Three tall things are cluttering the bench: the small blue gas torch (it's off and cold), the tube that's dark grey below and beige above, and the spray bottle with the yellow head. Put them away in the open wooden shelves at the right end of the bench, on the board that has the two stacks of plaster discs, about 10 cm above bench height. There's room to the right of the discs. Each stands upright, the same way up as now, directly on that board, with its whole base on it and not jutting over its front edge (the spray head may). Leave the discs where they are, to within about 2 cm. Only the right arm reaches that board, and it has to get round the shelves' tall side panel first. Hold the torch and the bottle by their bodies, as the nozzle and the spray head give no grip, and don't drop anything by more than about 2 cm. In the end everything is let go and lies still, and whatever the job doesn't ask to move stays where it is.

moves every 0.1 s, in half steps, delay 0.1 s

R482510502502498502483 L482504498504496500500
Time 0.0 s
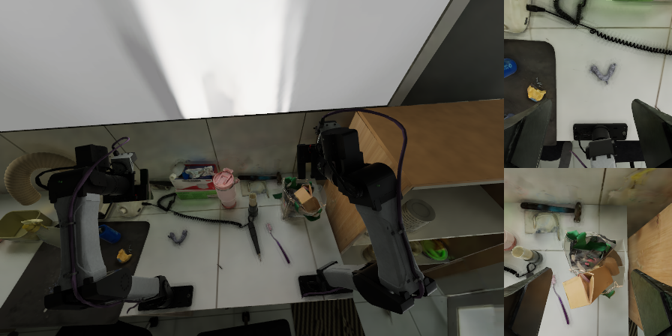C551 R550625349495555583600498507087 L400648336497587550600500506087

R463520504504494504483 L464510498506492503500
R431542509508488505489 L432520495514486503500
R408546513517486508500 L410518495526484505500
R384558516527486511500 L382520492539478508500
R369560523537486516500 L364520496549478513500
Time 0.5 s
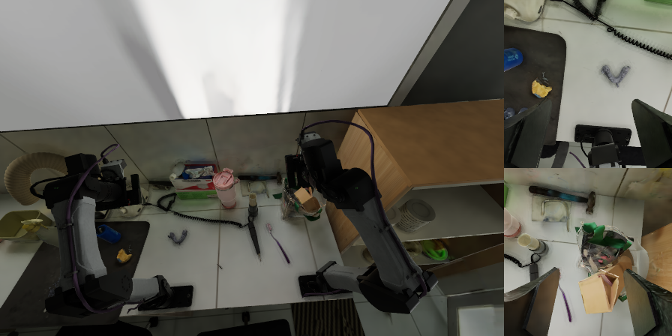C551 R533642348485558580597495523071 L382658332488585552597498525087

R367570524542490520500 L353526499552478520500
R369574525544492525500 L345526506556480524500
R389582519547496529500 L343522506557480530500
R406586514547496533500 L339516503557480534500
R431592505547498535500 L338508495556482540500
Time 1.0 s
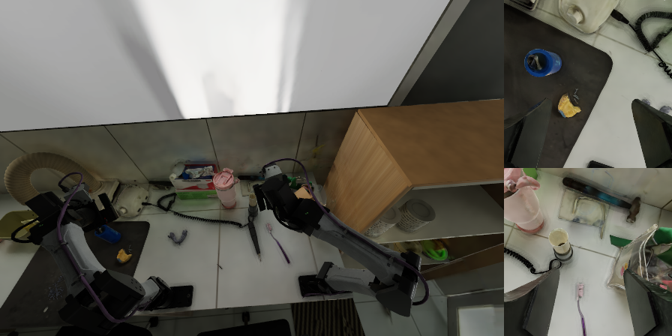C551 R512671346474549583593491534071 L355672325470572562588495547087

R443590502548496537500 L334502491556482546500
R456578493546494537500 L333506483553482548500
R465566490543494535500 L334514477551482550500
R471538493537494532500 L342522472549482547500
R479518494533496530500 L352520469547482549500
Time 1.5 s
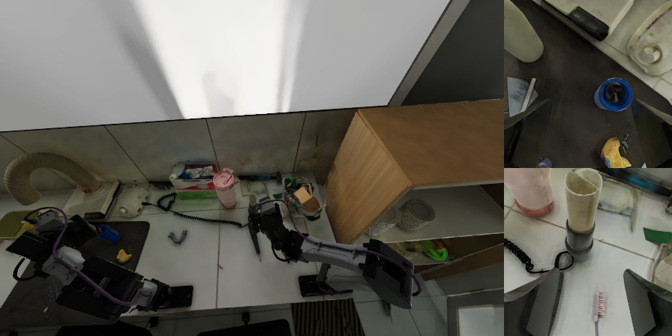C551 R508702341464534587591493540071 L325686315445548568577496564087

R482492496527498529500 L374512473543484551500
R486484497523498527500 L390506474539486552500
R490474501518500520500 L415492481533488550500
R494472503514502516500 L431482485527492545500
R494472503511502511500 L451470491522494538500
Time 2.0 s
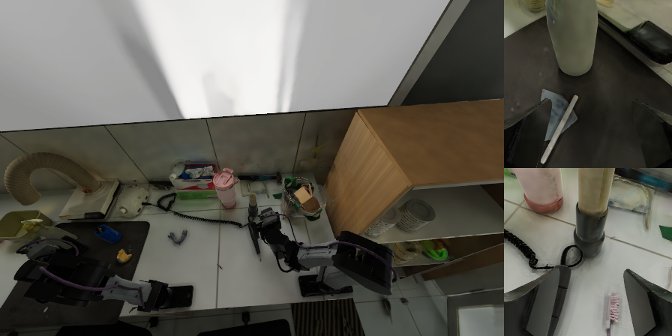C551 R506704340459521589591499542071 L306700306429524566567496574087

R498482502507502507500 L463468492517496534500
R500490500506502503500 L478470496511500525500
R502494500 L488474499508502519500
R502496500 L494478501507502513500
L498484504505502509500
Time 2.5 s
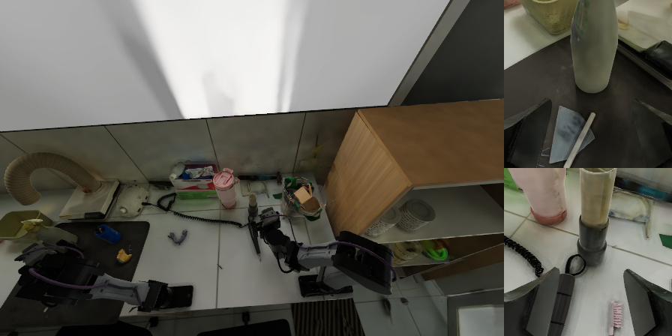C551 R505702340459518590591499542071 L302697305425513565566500576087

L502492502504502504500
L502496502
hold
hold
hold
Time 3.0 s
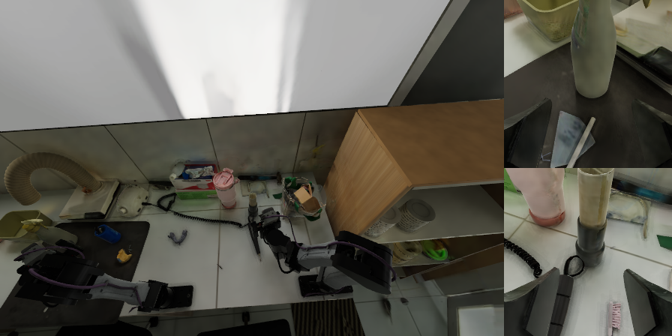C551 R506702340459517590591499541071 L302697306425511566566500575087

hold
hold
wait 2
R492506515 L489504509500504500500
R483512530 L476506516500508500500
R470516559 L455512529502524502500
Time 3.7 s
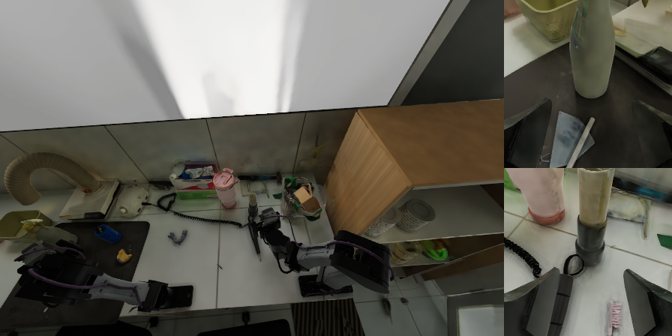C551 R506705340460520590591497541071 L302699306427512567567499574087

R455502584503498506500 L433506541501538506500
R444484593507498513500 L430504551503548508500
R443476585508494515500 L442510556501554506500
R451474567507492515500 L464510561500546502500
R460476556507492513500 L478508560498534500500
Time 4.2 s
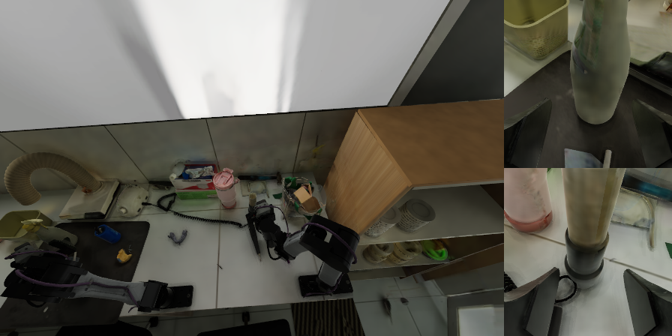C551 R501711354463522590592496539071 L288702314444507583583500556087

R470474539505494511500 L489504551498522498500
R475474528505494509500 L489502547496514498500
R480474520505496509500 L492504537496508498500
R484476518505496507500 L495504526496506498500
R486476519505498507500 L496504518
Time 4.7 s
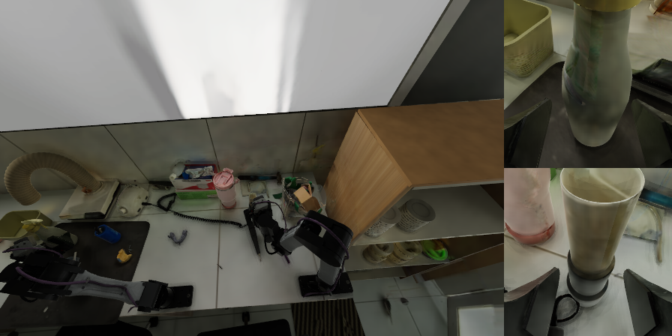C551 R499710357461521590591497541071 L287702319451507587587499549087

R486476519505498507500 L495504514
R488480515503498506500 L495504514
R493488509 L495504514
R496496504 L497504512
L499504508
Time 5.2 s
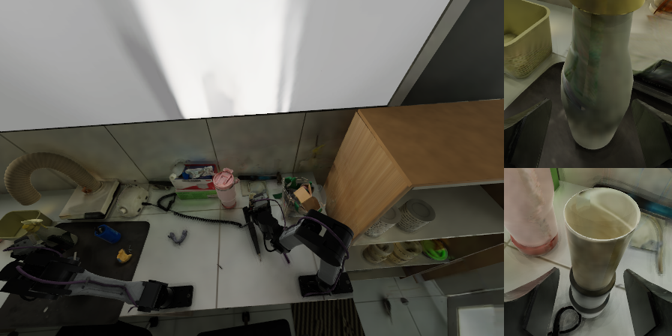C551 R497708359459518590591499542071 L286702321452508587588500548087

L500502504
hold
hold
hold
hold
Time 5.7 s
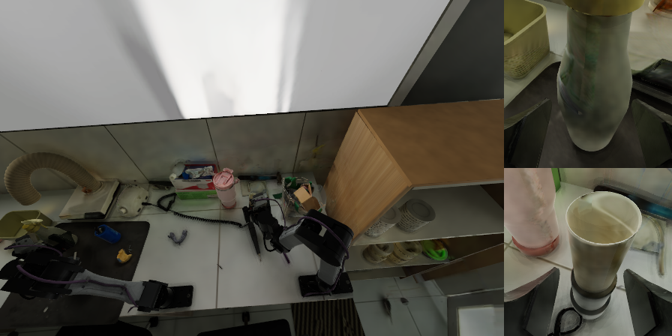C551 R497707359459518590591499542071 L286703321452509588588499548087

R502502500500500500460 L498498500500500500460
R502502500500500500460 L500498500500500500460
R502502498500500500460 L500498500500500500460
R502502498500502500463 L498498498500498500460
R502502498500502500463 L498498498500498500460
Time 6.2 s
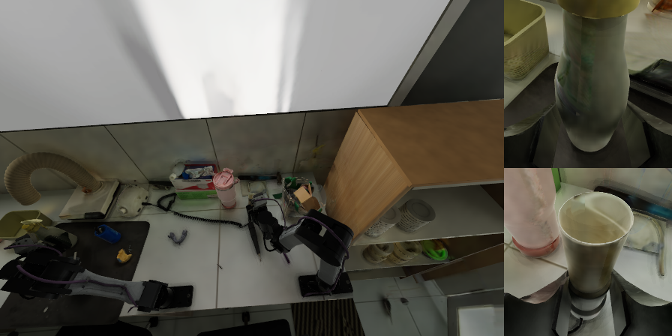C551 R497707359459518589591499542037 L286702321453509588588500547062

R502502498500500500463 L498498500500498500460
R500480498 L500488500
R500460498 L502476500
R502440496 L510458505500502500490
R502420498 L519438510
R498430500 L523430510500504500490
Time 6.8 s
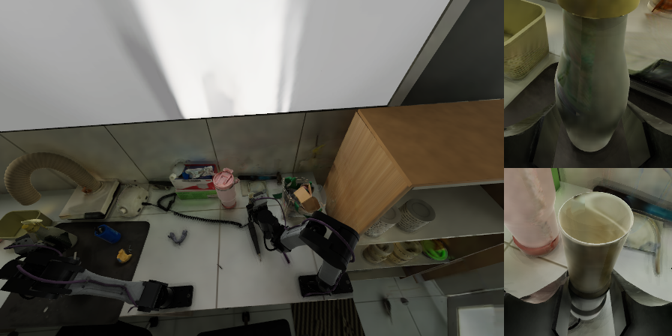C551 R497702358459518589591499542037 L287702321453510588588498547062

R498458500 L529422513502506502490
R502486498 L521422510503506508490
R502490496 L516424506505504515490
R500484498 L510426501504504517490
R500480500 L508424501504504519490
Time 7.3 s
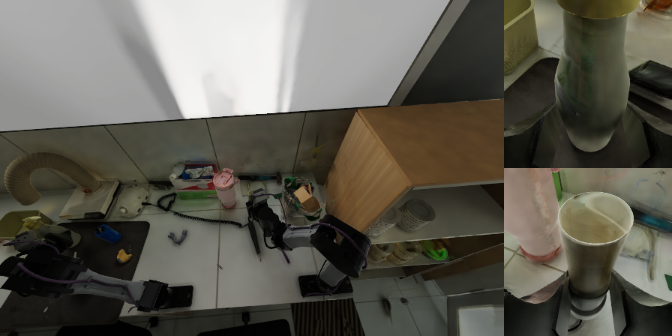C551 R497700358459520589591498542037 L289702323455514588588493546062

R498478500 L508424501504504519490
R496476502 L508424501504504519490
R496484502 L508428503504504519490
R498492502 L506442503504504517490
L502462502503502512490
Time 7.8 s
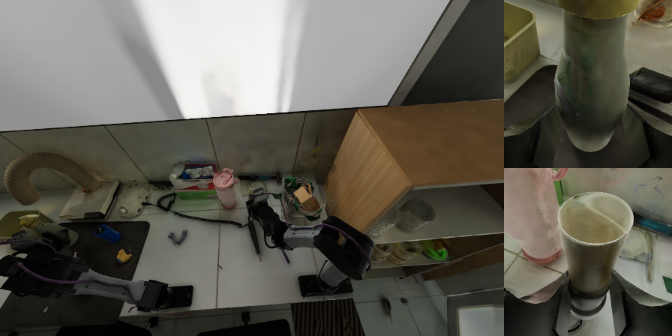C551 R497697359459518589591499542037 L290694323456511589589497545062

L500484500501500508490
hold
hold
L496498500
L496496500
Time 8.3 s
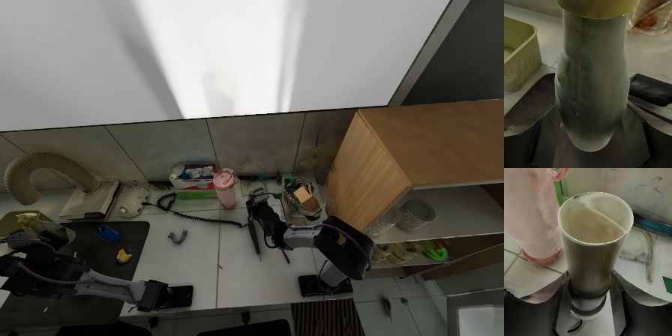C551 R497697359459518589591499542037 L290693323456509589590499544062

hold
hold
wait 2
R502482496 L507488507500502500490
R503464492500498500490 L519474514500506500490
R512428477500494500490 L545448533500514500490
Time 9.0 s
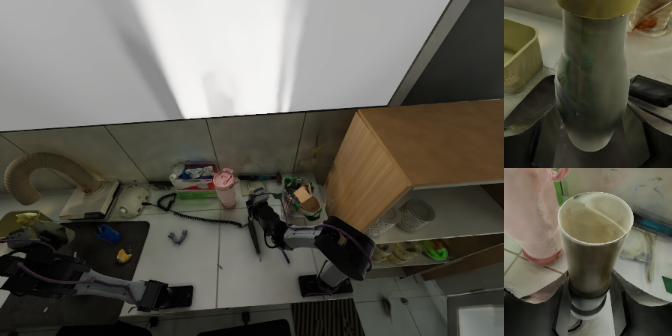C551 R498695358459518589591499542037 L291692323456509589590500544062

R518404466500490500490 L567424549500522498490
R532386441498482498490 L592414566500530496490
R542386422495476491490 L605418571499534494490
R558402404492472485490 L617440571497536488490
R567420394488470481490 L624460567493536485490
